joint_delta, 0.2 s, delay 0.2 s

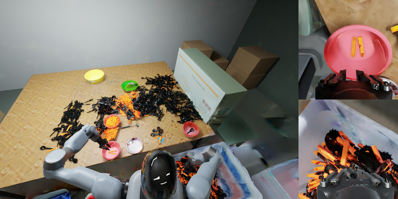R joints 6 53 -123 56 87 3 -13, 394 -391 -219, 13 15 -98, 76 -65 0, 24. L joints -56 -13 114 -82 144 13 -70, 361 412 126, -10 -47 -88, 100 -4 -9, 23. Camera -109 45 1310, 70 2 -71, 7 -100 3

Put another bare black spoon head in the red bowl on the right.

R558471485569484484515501 L500500500500500500500501
